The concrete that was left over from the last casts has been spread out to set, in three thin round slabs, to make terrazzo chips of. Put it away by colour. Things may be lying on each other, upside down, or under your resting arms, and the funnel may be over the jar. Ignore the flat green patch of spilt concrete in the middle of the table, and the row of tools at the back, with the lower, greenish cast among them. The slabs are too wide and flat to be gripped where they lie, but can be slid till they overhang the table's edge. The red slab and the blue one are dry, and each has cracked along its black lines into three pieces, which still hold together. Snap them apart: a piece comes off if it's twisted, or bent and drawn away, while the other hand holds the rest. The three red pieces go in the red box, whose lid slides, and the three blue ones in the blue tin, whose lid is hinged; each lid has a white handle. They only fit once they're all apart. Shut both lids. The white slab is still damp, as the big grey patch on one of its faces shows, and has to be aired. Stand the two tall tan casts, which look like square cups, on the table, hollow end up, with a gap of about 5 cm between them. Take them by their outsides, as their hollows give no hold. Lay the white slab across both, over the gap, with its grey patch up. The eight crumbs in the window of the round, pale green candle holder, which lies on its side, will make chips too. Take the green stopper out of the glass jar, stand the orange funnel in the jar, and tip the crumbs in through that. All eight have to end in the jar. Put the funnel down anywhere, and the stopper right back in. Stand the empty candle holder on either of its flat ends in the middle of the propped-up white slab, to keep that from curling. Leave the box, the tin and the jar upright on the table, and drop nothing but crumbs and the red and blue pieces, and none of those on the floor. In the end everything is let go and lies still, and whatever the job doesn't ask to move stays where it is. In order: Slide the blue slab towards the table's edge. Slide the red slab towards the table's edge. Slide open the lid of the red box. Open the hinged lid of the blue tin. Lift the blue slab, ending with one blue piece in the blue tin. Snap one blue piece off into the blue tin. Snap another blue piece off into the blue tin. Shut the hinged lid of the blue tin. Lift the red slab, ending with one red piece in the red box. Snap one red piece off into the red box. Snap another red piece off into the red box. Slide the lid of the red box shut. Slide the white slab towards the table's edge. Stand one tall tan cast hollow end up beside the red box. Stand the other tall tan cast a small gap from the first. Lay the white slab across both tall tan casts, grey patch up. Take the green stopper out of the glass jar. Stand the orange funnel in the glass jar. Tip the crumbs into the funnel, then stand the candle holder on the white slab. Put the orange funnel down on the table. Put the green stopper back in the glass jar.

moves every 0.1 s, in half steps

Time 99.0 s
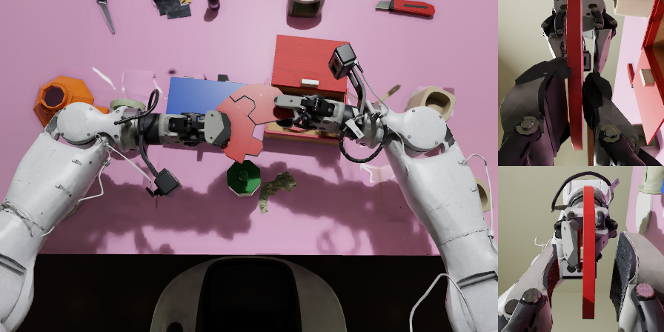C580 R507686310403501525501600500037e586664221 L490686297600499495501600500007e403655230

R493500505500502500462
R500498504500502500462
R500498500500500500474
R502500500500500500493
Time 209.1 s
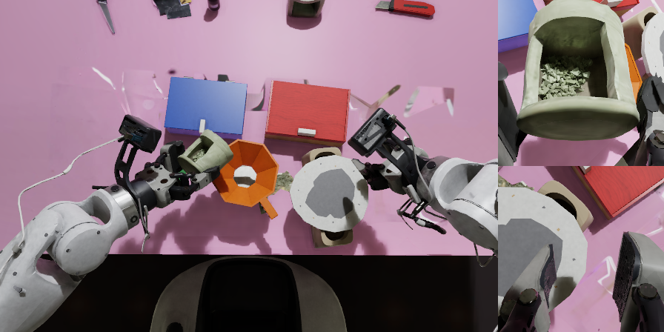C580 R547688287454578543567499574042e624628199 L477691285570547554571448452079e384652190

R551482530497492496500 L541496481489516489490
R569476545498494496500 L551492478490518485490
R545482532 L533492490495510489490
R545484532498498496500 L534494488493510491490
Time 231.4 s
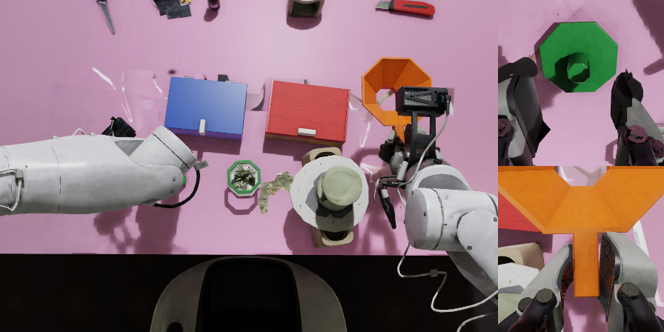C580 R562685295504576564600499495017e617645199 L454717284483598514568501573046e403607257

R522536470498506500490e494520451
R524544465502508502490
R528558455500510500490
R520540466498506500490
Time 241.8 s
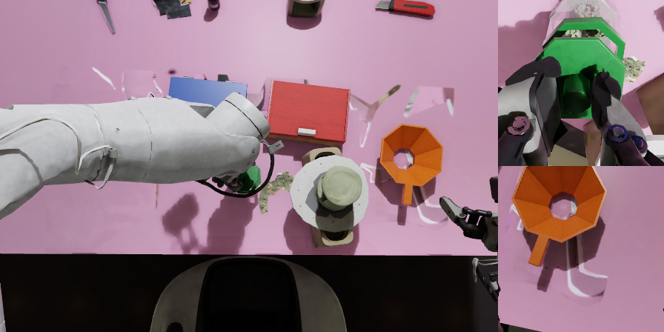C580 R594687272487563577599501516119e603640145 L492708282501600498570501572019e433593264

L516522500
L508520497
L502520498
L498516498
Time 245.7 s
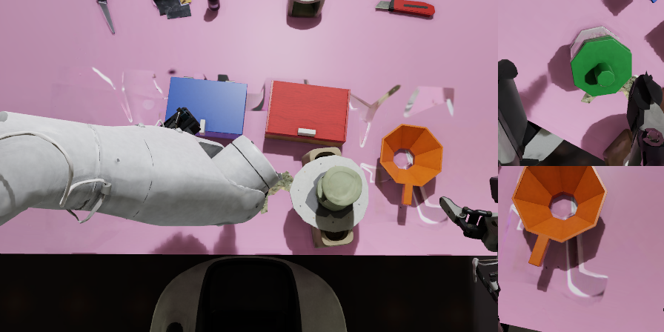C580 R594687272487563576599501516119e603640145 L482695283486595527578494562073e433578261

L417440502518524504532
L415442504518524504522
L415442502516524504532
L415442500516524504522
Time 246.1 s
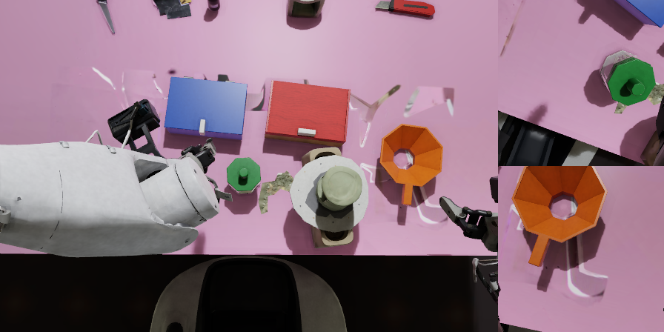C580 R594687272487563576599501516119e603640145 L466683284490591541589489545112e419568254

L448464498510512503513
L480488496e475498489
Le490506501
hold
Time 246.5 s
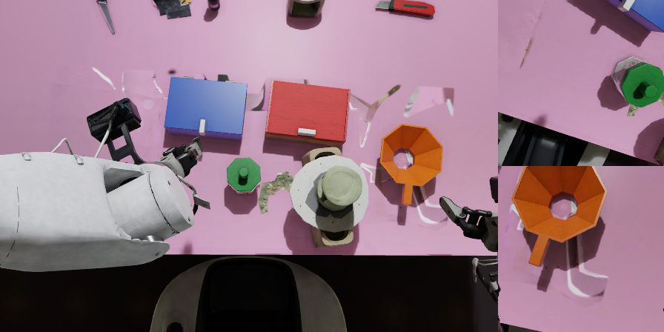C580 R594687272487563576599501516119e603640145 L462680283490590543590489542119e412566251

hold
hold
hold
hold
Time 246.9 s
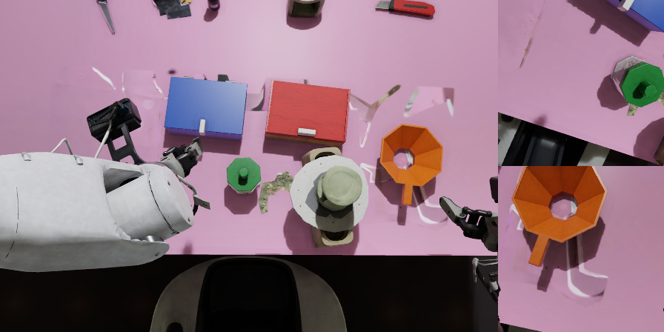C580 R594687272487563576599501516119e603640145 L462680283490590543590489542119e412566251

hold
hold
hold
hold
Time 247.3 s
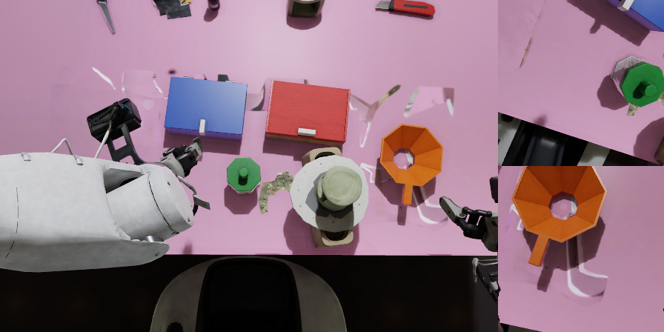C580 R594687272487563576599501516119e603640145 L462680283490590543590489542119e412566251

hold
hold
hold
hold
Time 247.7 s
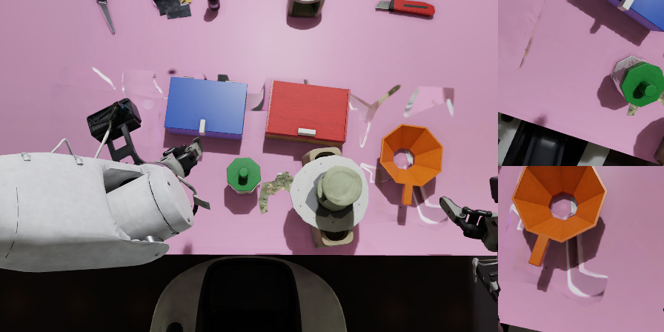C580 R594687272487563576599501516119e603640145 L462680283490590543590489542119e412566251

done
